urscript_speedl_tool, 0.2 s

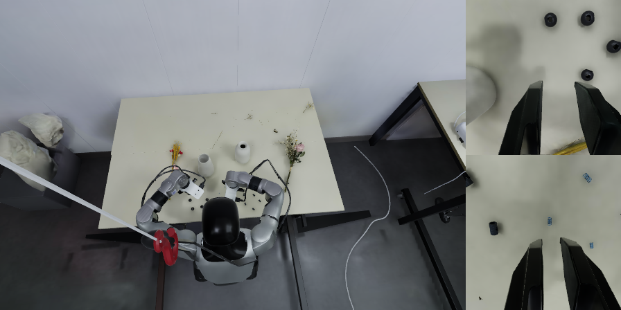R -1 1119 381, 0 100 0, -98 0 19, 12. L -188 1074 362, 24 97 2, -57 15 -81, 25. Camera 1160, 0 89 46, 100 0 0

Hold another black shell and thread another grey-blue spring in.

speedl(in_tool([0.000, 0.000, 0.000, 0.00, 0.00, 0.00]), a=5) # right
rq_move(218) # right
speedl(in_tool([0.043, 0.135, 0.074, -0.44, 0.21, 0.56]), a=5) # left
rq_move(175) # left
